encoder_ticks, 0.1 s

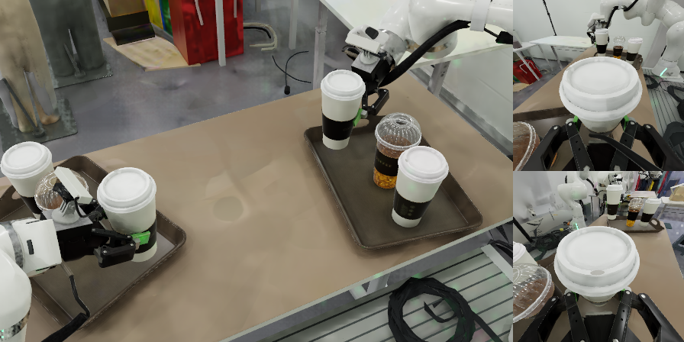R joints 121 -66 -101 -99 -1 103 -97, 548 -216 136, -41 81 -42, 89 45 0, 72. L joints -60 -61 72 -162 -15 151 93, 417 279 154, 26 -87 -42, -96 -29 0, 72. Camera -168 309 826, 65 -29 -71, -41 -91 0
3430,1297,902,923,2039,3217,947,72,1371,1349,2864,203,1875,3765,3107,72

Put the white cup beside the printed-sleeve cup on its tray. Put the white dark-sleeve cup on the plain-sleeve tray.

3390,1273,899,933,2016,3185,933,72,1446,1349,2862,195,1885,3758,3103,72
